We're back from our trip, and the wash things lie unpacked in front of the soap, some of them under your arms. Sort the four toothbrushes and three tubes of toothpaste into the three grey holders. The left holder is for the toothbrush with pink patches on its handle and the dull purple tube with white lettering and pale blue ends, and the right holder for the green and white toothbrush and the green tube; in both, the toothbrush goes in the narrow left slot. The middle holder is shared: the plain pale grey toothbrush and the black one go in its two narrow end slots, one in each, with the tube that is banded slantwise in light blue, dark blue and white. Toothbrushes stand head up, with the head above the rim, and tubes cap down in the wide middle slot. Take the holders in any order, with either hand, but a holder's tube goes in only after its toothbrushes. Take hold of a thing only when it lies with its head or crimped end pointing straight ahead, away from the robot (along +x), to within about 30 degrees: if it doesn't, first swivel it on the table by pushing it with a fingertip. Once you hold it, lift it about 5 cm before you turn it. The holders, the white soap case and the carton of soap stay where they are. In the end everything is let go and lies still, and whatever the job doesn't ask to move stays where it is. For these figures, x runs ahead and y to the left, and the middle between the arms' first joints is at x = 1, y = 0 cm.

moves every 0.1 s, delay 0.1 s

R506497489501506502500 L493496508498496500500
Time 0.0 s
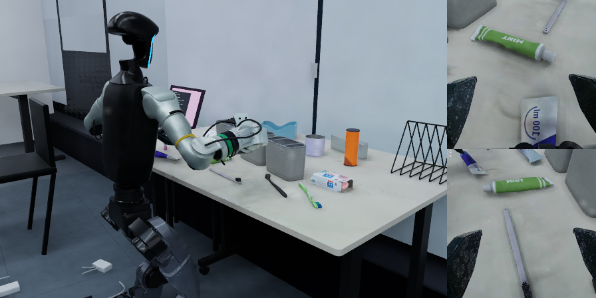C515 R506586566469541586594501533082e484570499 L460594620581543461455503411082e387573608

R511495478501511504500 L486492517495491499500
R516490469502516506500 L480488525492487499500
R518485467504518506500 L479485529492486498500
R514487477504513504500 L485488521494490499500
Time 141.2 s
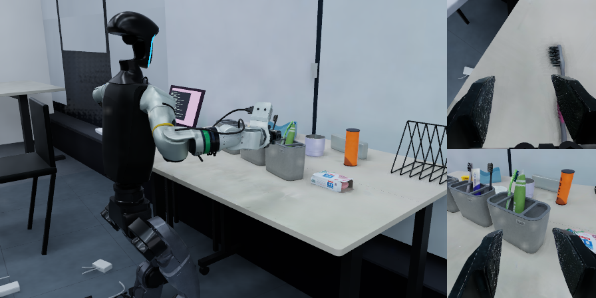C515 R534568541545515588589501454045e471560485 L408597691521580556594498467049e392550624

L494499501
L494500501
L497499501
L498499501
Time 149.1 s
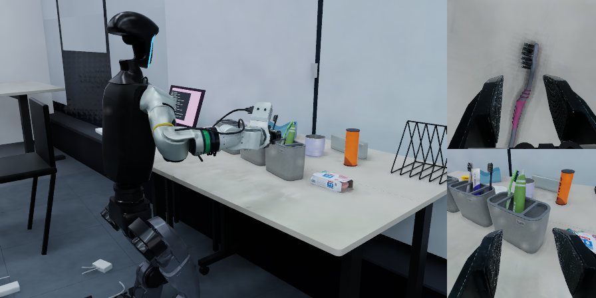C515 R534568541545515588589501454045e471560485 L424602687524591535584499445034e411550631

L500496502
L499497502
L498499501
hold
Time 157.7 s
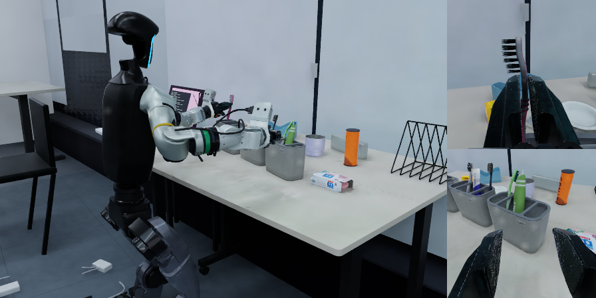C515 R534568541545515588589501454045e471560485 L507570673582482554555501416006e439569618

L503501496503502501495
L505495495503502500535
L505496496502502500535
L506494494502502500526
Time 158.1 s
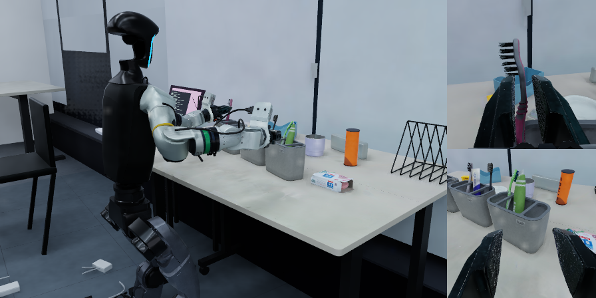C515 R534568541545515588589501454045e471560485 L506572674582482554555502417023e441568618

L505494495502502500507
L505494495502502500500
L502498499
hold
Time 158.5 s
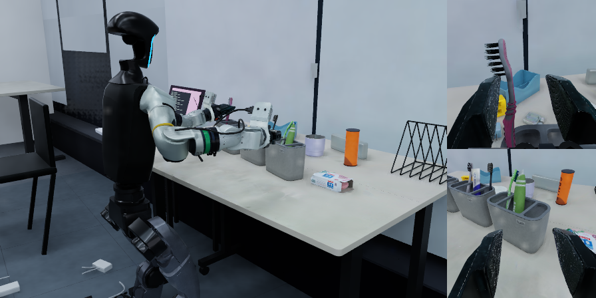C515 R534568541545515588589501454045e471560485 L508571672583481552553503416039e439569618

L491504495
L485508490
L485505486
L494497490500502498500
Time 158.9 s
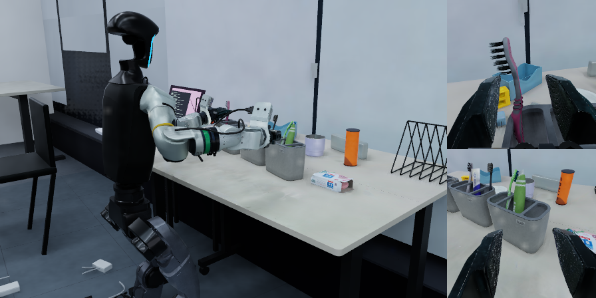C515 R534568541545515588589501454045e471560485 L504574669584483552553505416039e433573617

L493499493
L491503495
L490505495
L492503496
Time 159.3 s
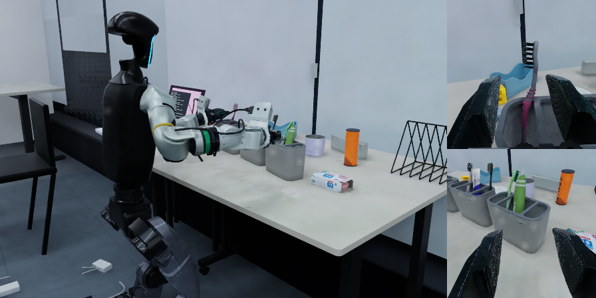C515 R534568541545515588589501454045e471560485 L501575667584482551552505415039e428576617

L492503497
L491503498
L491503498
L492503498
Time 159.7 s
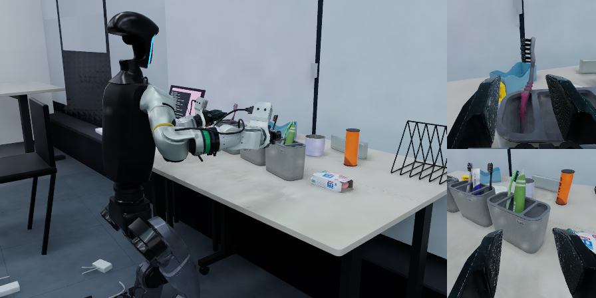C515 R534568541545515588589501454045e471560485 L499576665584482551552505415039e425578616

L495502500
L496501501
L497501502
L497501502e501503496
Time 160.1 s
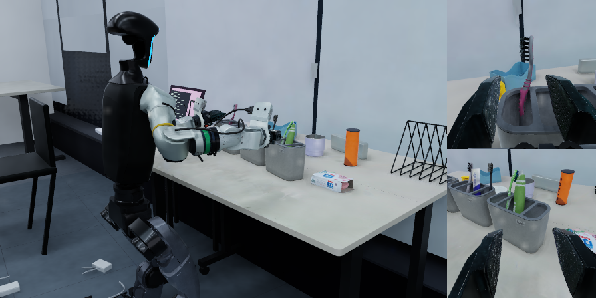C515 R534568541545515588589501454045e471560485 L498576664584481550552505415039e424578616

L497502503
L496501503
L498501501
hold
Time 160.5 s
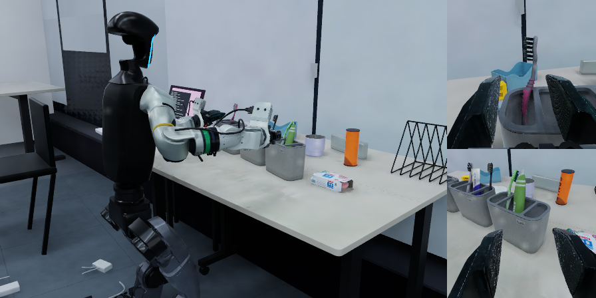C515 R534568541545515588589501454045e471560485 L498576665584481551553503415039e424579615

hold
hold
hold
hold
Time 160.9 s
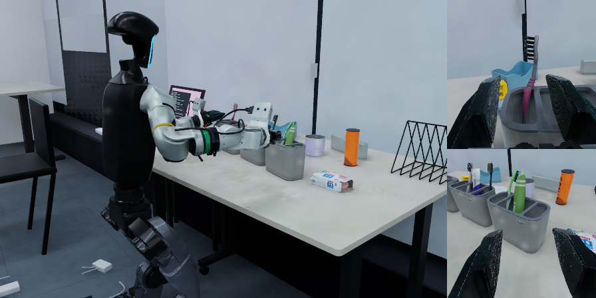C515 R534568541545515588589501454045e471560485 L497576665583482552553503415039e423579615

hold
L496502500497500504500
L492503500494499508500
L488502500491499513505
L486501500488499515505
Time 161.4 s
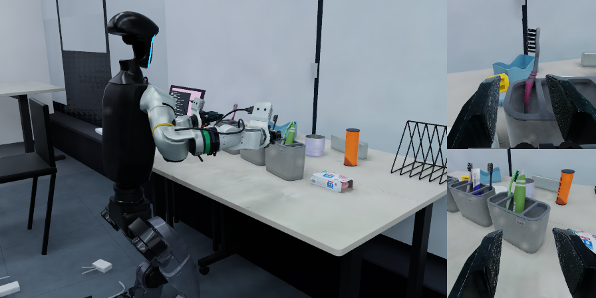C515 R534568541545515588589501454045e471560485 L495577666584492553554504416041e419578616

L485502499486500516505
L485503500486500516500
L485505501486499517500
L485508502486499517500
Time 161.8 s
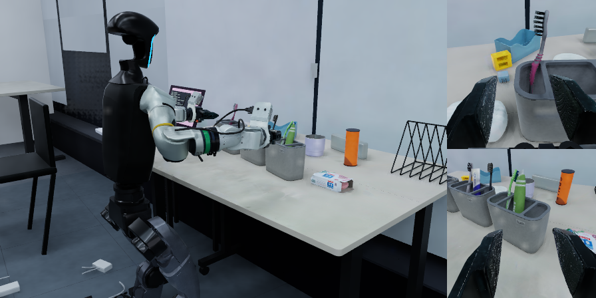C515 R534568541545515588589501454045e471560485 L490578665584514553553504415045e412574620

L486510504486498517500
L487511506486498517500
L488513508486498517500
L488516510486498517500
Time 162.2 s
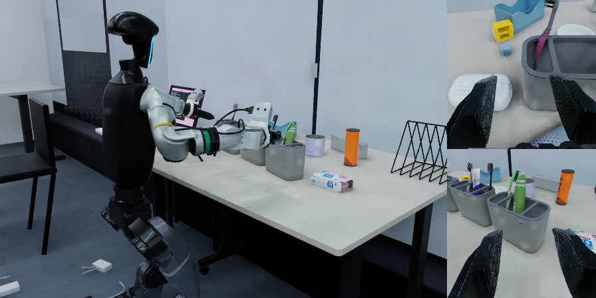C515 R534568541545515588589501454045e471560485 L486581666577542549553502415046e413567625

L488520511486497518500
L489523510486497518500
L491518508490498513500
L491516508491498511500
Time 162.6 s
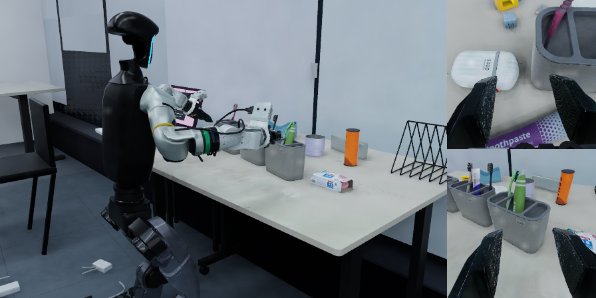C515 R534568541545515588589501454045e471560485 L484586669567560543554501416046e417562628

L492513509492498510500
L492511510493497510500
L491511509494497509500
L493511507495498508500
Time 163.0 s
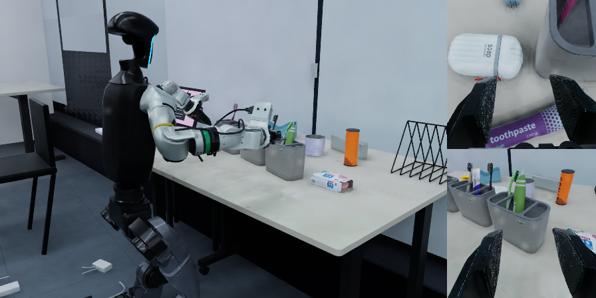C515 R534568541545515588589501454045e471560485 L482590671558572537555499416046e423557629

L495510506495498508500
L495509507495498508500
L494509506495498507500
L493507505497498505500
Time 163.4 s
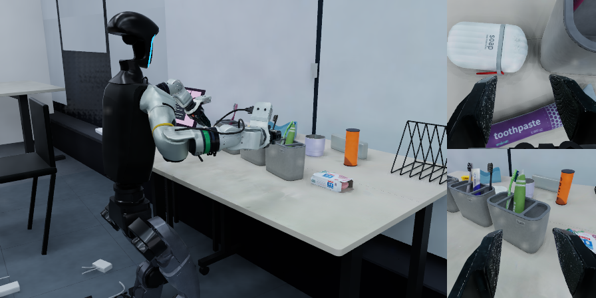C515 R534568541545515588589501454045e471560485 L482592672552579533555499417046e427554630

L495504504499498502500
L498501503
L499499502
L499499502
